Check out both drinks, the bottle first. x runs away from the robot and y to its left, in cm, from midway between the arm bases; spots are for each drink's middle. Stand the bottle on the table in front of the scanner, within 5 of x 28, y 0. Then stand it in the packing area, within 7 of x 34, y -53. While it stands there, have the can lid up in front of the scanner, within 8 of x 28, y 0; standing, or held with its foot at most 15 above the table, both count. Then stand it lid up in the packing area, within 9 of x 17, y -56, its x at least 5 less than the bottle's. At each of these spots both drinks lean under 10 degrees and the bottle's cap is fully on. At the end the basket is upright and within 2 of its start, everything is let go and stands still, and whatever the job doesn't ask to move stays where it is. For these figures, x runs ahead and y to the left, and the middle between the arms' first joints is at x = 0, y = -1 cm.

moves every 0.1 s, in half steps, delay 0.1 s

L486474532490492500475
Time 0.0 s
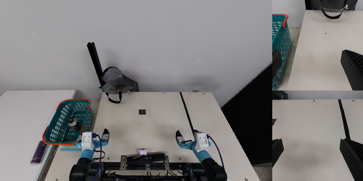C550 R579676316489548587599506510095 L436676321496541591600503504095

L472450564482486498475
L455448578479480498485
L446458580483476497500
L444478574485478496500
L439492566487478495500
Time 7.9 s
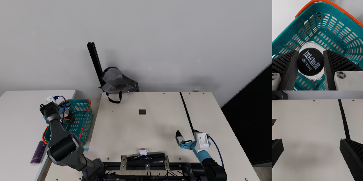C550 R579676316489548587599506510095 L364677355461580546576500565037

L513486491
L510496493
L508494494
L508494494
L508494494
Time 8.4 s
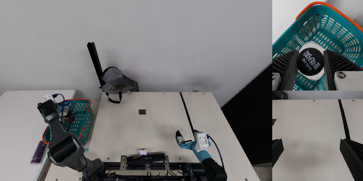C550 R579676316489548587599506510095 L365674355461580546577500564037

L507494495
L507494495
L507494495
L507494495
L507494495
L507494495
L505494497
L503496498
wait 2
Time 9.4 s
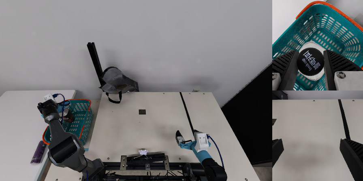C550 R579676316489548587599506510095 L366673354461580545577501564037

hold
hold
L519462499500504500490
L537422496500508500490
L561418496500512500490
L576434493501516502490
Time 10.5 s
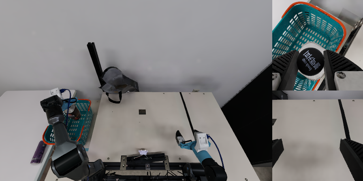C550 R579676316489548587599506510095 L387658353468580551586501551037

L586504490499522498490
L586506490499522498490
L587508492500524500490
L587510492500526500490
L586510493500526500490
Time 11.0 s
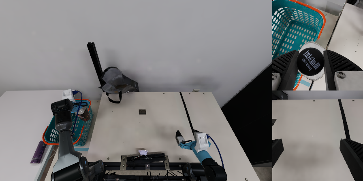C550 R579676316489548587599506510095 L406658351477580556593501536037

L586508493500526500490
L586508493500528500490
L586510493500528500490
L586512493500530500490
L586512493500530500490
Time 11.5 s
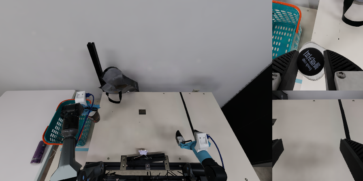C550 R579676316489548587599506510095 L425660349489580559599501517037

L586512493500530500490
L587510495500530500490
L585510496500532500490
L585508496501532502490
L585510496503532500490
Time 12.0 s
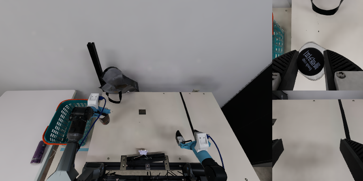C550 R579676316489548587599506510095 L444662347503581559600501494037

L588510496503532500490
L588510499502532499490
L589508498502532499490
L589512498502530499490
L590516500500532500490
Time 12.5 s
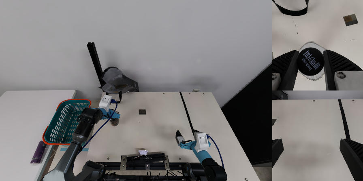C550 R579676316489548587599506510095 L462662344517580558596501471037

L592520501500530500490
L592520501500530500490
L593520500500530500490
L593520500500528500490
L594520502500526500490
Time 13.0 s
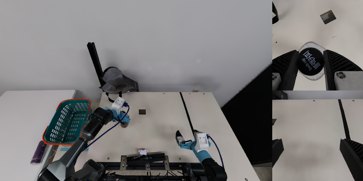C550 R579676316489548587599506510095 L480666342528580552587501451037

L594518502502526499490
L593524503502524499490
L590528502503522498490
L584528502502520499490
L564520504502514499490
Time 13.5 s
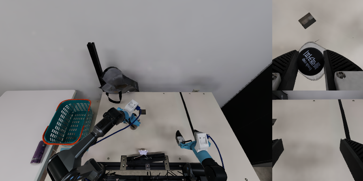C550 R579676316489548587599506510095 L498671340537581546577501436037

L550524504502510499490
L542526507500508497490
L537528508502508499490
L531530505500506500490
L526530502500506500490
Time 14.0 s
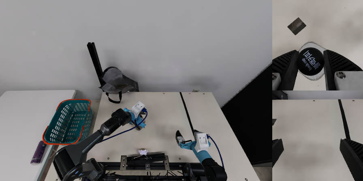C550 R579676316489548587599506510095 L506675340540580544573502431037

L524526503
L520522503
L515522504
L511524505
L508528504500502500490
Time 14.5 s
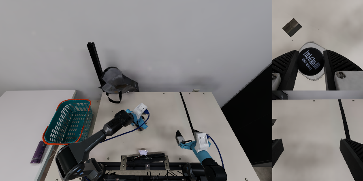C550 R579676316489548587599506510095 L509678340541580543571502430037

L508524504
L508518504
L508512504
L506512505
L506512505
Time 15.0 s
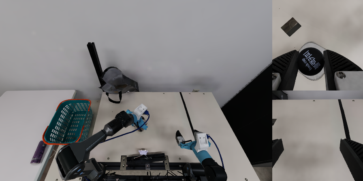C550 R579676316489548587599506510095 L510680340542580543571501429037

L505512504
L505510504
L505512504
L505510504
L505510504
L505510504
L505510504
L505510504
L505510504
L502506503
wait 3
R500500500500500500474 L501500502499500498540
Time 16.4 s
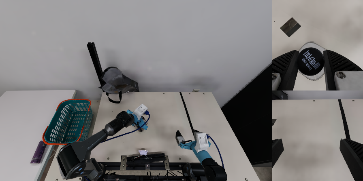C550 R579676316489548587599506510095 L510681340541580543570502429037

R500500500500500500474 L501500502499500498540
R500500500500500500485 L500500500499500498540
L500500500500500500523
L477480499498494501508
L455460495498490501500
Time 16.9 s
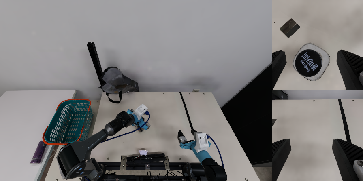C550 R579676316489548587599506510070 L511681340542580543570502428082

L441446496498488501500
R495472506497496500500 L424448497500482500500
R489442515496492498500 L414460500502480499500
R485420520494490499500 L407472500500478500500
R478416528493488497500 L401486499500478503500
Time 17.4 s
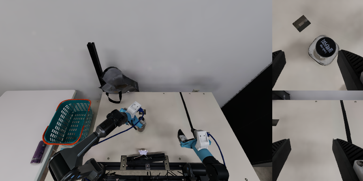C550 R578671317486550586599506513070 L499672340539579547576501435083

R470424531489484498500 L402492496499478506500
R464430533488480496500 L402496496500480507500
R451440535485476496500 L403498498500480507500
R439450536484472494500 L401500499501482509500
R437458535482472496500 L401502499503482510500
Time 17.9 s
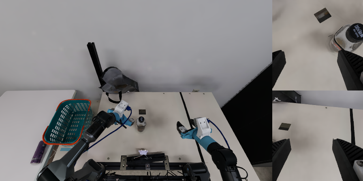C550 R571655324476556579596506526070 L480671341530579553585503447083

R438470534483474493500 L402504496503482510500
R433478530484474492500 L402504493503482510500
R424484524484472492500 L401504492501482512500
R422494521483472490500 L403504488501480512500
R421500517483474490500 L404504485499480513500
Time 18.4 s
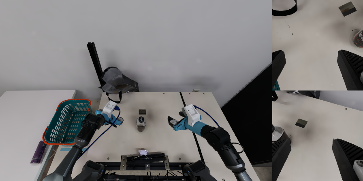C550 R556650330463566565590506544070 L461671342518579559591510459083

R420506515485474489500 L404504482499480513500
R418512509486474488500 L405504479499480513500
R417516505486474488500 L405502477499478513500
R418518499487476489500 L407504475498478511500
R421522495489476488500 L407504473496478512500
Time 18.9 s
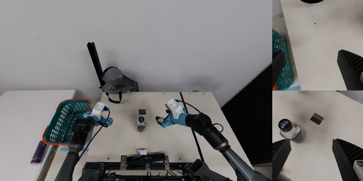C550 R539653333458576549580505560070 L442671340503579561595517473083

R421528492489478488500 L408504470495478511500
R424530490491478487500 L409504469495476511500
R431538492492482489500 L412502466495476511500
R438542495496484491500 L416502464494476509500
R440546498497486492500 L415502462494476509500
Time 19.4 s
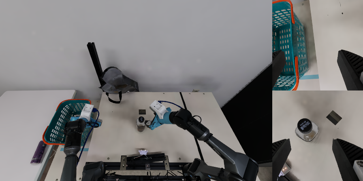C550 R523660331458583536569505572070 L422671336487579559596524489083

R459526504500492497500 L416502461494476509500
R477510506 L418502460493478507500
R492500506 L419502462493478507500
R497496507 L419502462491478504500
R497496507 L420502463490478503500
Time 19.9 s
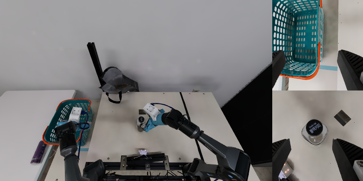C550 R517665330458585532566504575070 L404672329472580553595531504083

R497496507 L420498463490478503500
R497496507 L423502461488480501500
R497496507 L424502458486482498500
R497496507 L424502458486482498500
R497496507 L425504460485484496500
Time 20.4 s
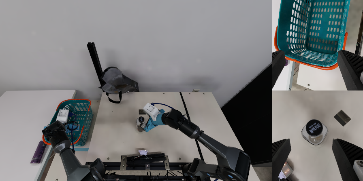C550 R517665330458585532566504575070 L386672321462583542593535515083

R499498506 L425506460487484495500
R498498504 L424508458487486495500
L424510458488488494500
L425512460488490494500
L426512462487490492500
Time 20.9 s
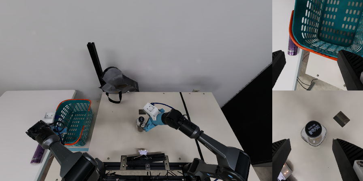C550 R517664331458585533566504575070 L369673313459586530591535521083

L427514463489492491500
L429518462489494491500
L428520460489496491500
L430524464490498490500
L429526465490498490500
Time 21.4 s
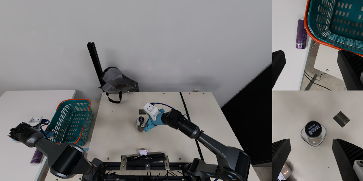C550 R517665331458585533566504575070 L352677305462590521591534522083

L430528466490498490500
L434534469490500490500
L435538470492502489500
L436542469492504489500
L438548471492506489500
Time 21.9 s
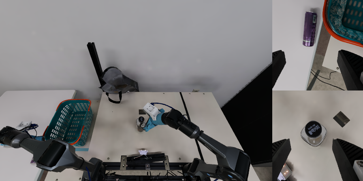C550 R517665331458585533566504575070 L336684299466593516593531520083

L443552474493506490500
L445554478493508490500
L451560479495508489500
L452564480495508489500
L456566482496508488500
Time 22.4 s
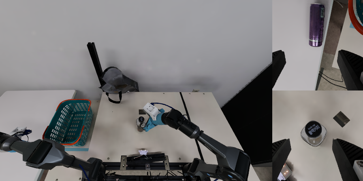C550 R517665331458585533566504575070 L323696295472595512595527513083

L462570485496506488500
L468572486496504488500
L476566487497504490500
L483550490499502491500
L490540493
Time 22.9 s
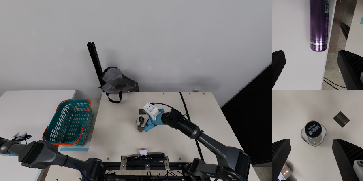C550 R517664331458585533566504575070 L315712292479597510598521508083

L489532495
L492528496
L492526496
L495522496502500499500
L498520497
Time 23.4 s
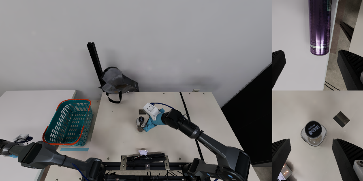C550 R517664331458585533566504575070 L313719292479597510598520507083

L500520497
L500518497
L499518496
L502516496
L502510496
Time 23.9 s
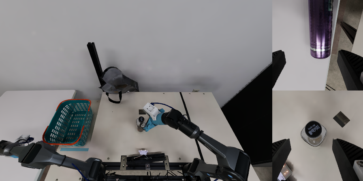C550 R517664331458585533566504575070 L312722292480597510598520506083

L505504497
L507502495
L505502497
L505502497
L505502497
L505502497
L505502497
L505502497
L505502497
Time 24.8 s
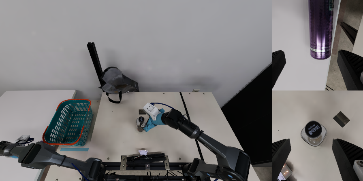C550 R517664331458585533566504575070 L312723292480597511598520507083

L506502498
L504500499
L504500499
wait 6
R488524514 L500528507493500497500
R474548526 L497556517488498496500
R466568531 L494578519483496497500
R473564524 L488582531481496501500
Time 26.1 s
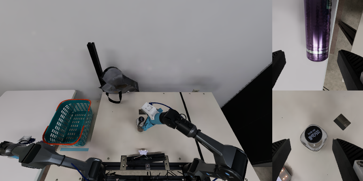C550 R514668334457584534566504575070 L313729292483598508598516508083

R483546514 L483572534481496504500
R491530509 L479556532483496507500
R496522505 L480542527485498506500
R500518503 L481524518490498507500
R498524504 L483512514495500506500
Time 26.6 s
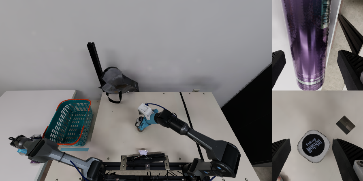C550 R510675337457584533566504575070 L313744296485599496598515508083

R496528505 L488504511496500505500
R496532505 L488502511495500503500
R500526503 L490500510495500503500
R503518500 L491502511495500503500
R504512499 L494506512492500503500
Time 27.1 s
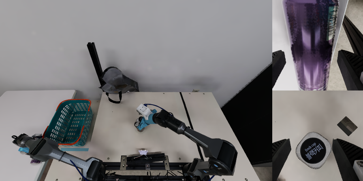C550 R508678338457584533566504575070 L311746298484598494598517509083

R506510498 L493508515492500503500
R505510497 L494510516492500503500
R505510497 L495508513492500503500
R505510497 L494502509495500503500
R506510498 L495498506
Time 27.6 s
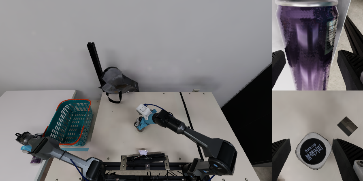C550 R508678339457584533566504575070 L311748300484598491598517509083

R506508498 L493494505
R506508498 L493494505
R506508498 L493494505
R506508498 L493494505
R506506498 L493494505
R506506498 L493496505
R504504499 L497498502
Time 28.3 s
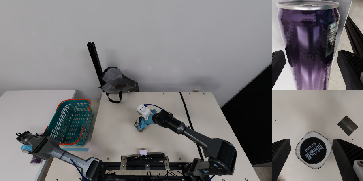C550 R508679338457584533566504575070 L311748300483598490598518509083

R504504499
R504502499
R504502499
R503502500
R503502500
R504502499
R504502499
R504502499
R504502499
R503502500499500498460 L501500502499500498460
R503502500499500498460 L501500502499500498460
R502502499499500498460 L501500502500500500460
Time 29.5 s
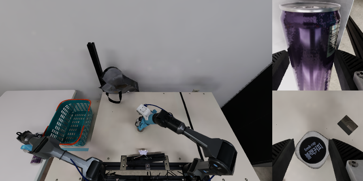C550 R509679338458584533566504575047 L311748300483598489598518508064

R502500499499500498462 L498500501500500500460
R502500499499500498463 L498500501500500500460
R502500499499500498463 L500498500500500500460
R530470501499506498490 L498458484512504504490
R558440506499512498490 L499420467525508507490
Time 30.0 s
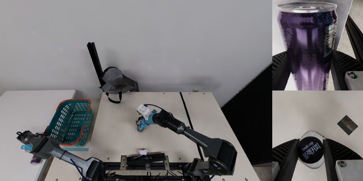C550 R509679338458585533566504575037 L311748300483598489598517508056

R581436507500518500490 L496396466528508512490
R587442509501520502490 L484386470528506519490
R581462507501520502490 L483398480525506519490
R560480502500514500490 L491430491516506513490
R552490497500512500490 L493442497515504511490
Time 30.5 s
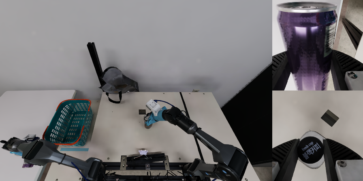C550 R523670341462584538575504566037 L312731294478597504597522507056

R548494498500512500490 L496448498513502511490
R546496499500512500490 L494448499513502511490
R540496498499510498490 L492450496511502512490
R535496497499508498490 L490456497508502511490
R529494496499508498490 L490462497508500511490
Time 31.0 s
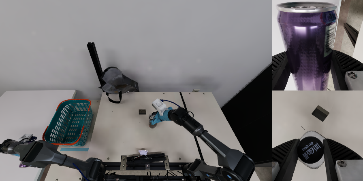C550 R531669341465584541579503561037 L313723294475596511597525506056

R528496498500506500490 L490466497507500510490
R525496497500506500490 L490466497509500509490
R525496497 L490466497509500509490
R520496498500506500490 L492466496509500509490
R514496495 L490474497506500508490
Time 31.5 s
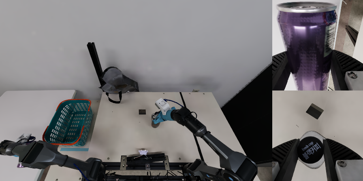C550 R536669342467584542582503557037 L313719294472595514596527506056

R508496494 L492480499505500507490
R507496493 L490482500505500507490
R507496493 L490484500503498505490
R507496495 L489484498505498507490
R507498495 L489482498505498507490
R507498495 L489482498505498507490
R505498494 L489482498503498505490
R505498494 L489482498503498505490
R505498494 L489484498503498505490
R504496495 L489484498503498505490
R504496495 L489482498503498505490
R505498497 L490482500503498505490
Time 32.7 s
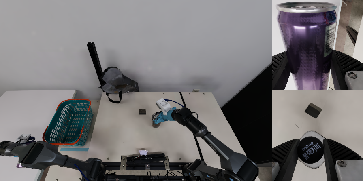C550 R537669342468585543583503556037 L313718294472595515596528505056

R503498498 L489482498503498505490
R502498496 L489482498503498505490
R502498496 L489482498503498505490
R502496496 L490484500503498505490
R502498496 L489484498503498505490
R502498496 L492484499503498505490
R502498496 L492484499503500505490
R502498496 L492486499
R502496496 L492486499
R502498496 L493486500
L493486500
L493486500
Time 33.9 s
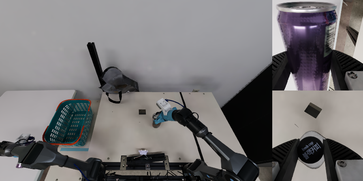C550 R537668341468585543583503556037 L313718294471595515596528505056

L493486500
L493488500
L493490500
L494494499
L494496499
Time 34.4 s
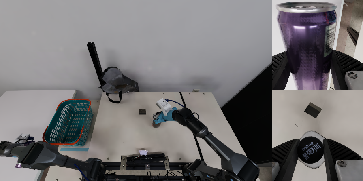C550 R537668341468585543583503556037 L312717294470594516596529506056

L494496499
L496496501
L496496501
L496496501
L496496501
L496496501
L496496501
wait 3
R531500505500508500490 L507470503505498507490
R562500508500518500490 L516442506508498511490
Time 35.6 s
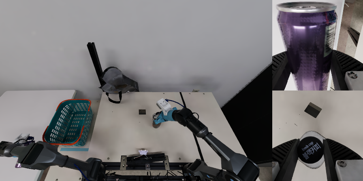C550 R538668341468585543583503556037 L312716294469594517595530506056

R583500510500524500490 L525422507512498514490
R589500511498528501490 L536422516513496511490
R589502511498530501490 L545432522513494508490
R587502509498530501490 L550440526512492506490
R586502508500530500490 L559448532512490504490
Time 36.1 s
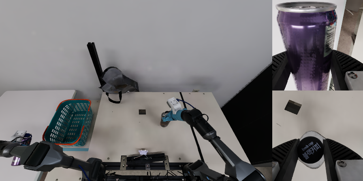C550 R554668343477585548592503539037 L317700296460589522592538511056

R586500508500530503490 L565452540513488501490
R586500508500530503490 L567456543512488499490
R587500509500532503490 L572464542513486498490
R585500509500532503490 L577470539512484496490
R585500509500532503490 L579474535511484495490
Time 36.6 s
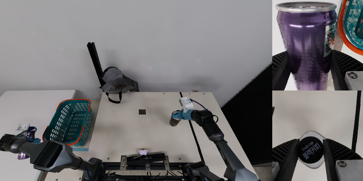C550 R573668344489584552598502517037 L330688303456586527589539522056

R585500509500532503490 L578478533509484496490
R585500509500532503490 L580482534509486496490
R584500512500530503490 L582484533509488496490
R584500514500530503490 L581488535509490496490
R585498516501530502490 L580490537510494497490
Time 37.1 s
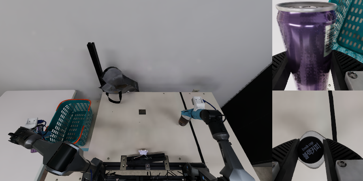C550 R591668345501585553600503493037 L346681310454584530587535534056

R586496518501528502490 L579492539509496499490
R587494519503528500490 L579492539510498500490
R589492522503528500490 L578494541513500501490
R588492524504526502490 L577494539513502501490
R591494524506526501490 L577496539513504501490
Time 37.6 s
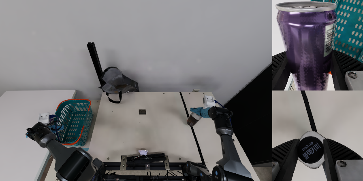C550 R608669345512586550596502473037 L362678319454581536587532538056

R591496524506524501490 L578498541513508501490
R589498525506524501490 L577500539513508501490
R590504527506522498490 L577500539514512502490
R592508526506522498490 L578500538514514502490
R591514524506522498490 L577500536514514502490
